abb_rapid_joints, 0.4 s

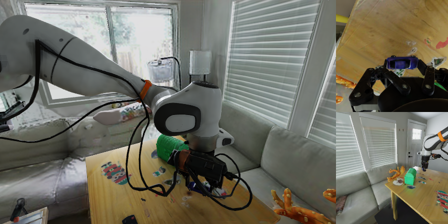R joints 0 17 -18 -106 8 123 -52, 603 -172 46, 1 1 -100, -52 85 0, 76. Camera 315 -482 480, 46 81 -37, 86 -50 -2
MoveAbsJ [0.2,17.0,-17.9,-105.8,8.1,122.6,-52.5], vmax, fine, tool0;
g_MoveTo 76.4;

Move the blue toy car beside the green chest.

MoveAbsJ [0.3,17.0,-18.1,-105.5,7.4,122.2,-51.4], vmax, fine, tool0;
g_MoveTo 36.3;
